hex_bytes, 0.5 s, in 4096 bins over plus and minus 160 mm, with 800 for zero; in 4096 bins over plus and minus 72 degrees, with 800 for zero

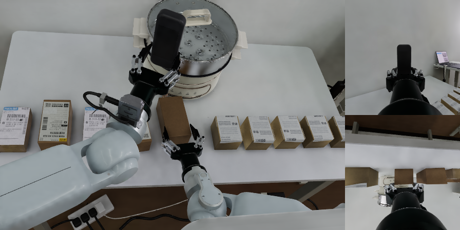R 154 854 514, -19 26 95, -98 0 -20, 82. L 72 563 544, 33 0 95, 95 0 -33, 62. Camera 915, 13 83 54, 99 -16 0

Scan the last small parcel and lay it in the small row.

89F7FD859800800800002800800800800800800BEB
